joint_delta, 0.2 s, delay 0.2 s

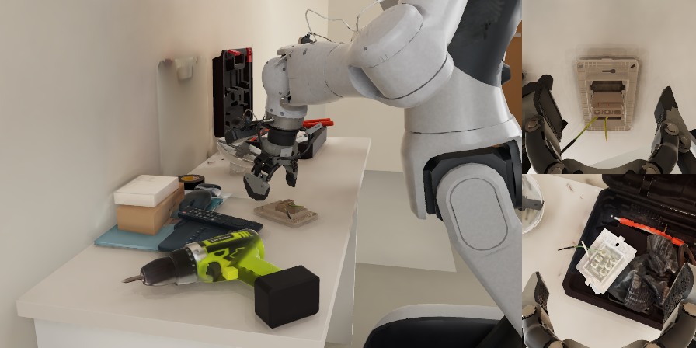R joints -109 -77 123 -134 -50 -29 62, 356 -332 187, 78 25 -57, 31 -95 0, 121. L joints 60 -37 -36 -118 39 21 -70, 313 201 46, 18 -11 -98, -51 -86 0, 96. Camera 80 1227 388, 24 -93 -28, -97 -24 -1

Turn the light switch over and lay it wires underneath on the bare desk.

L498494507515501495503499
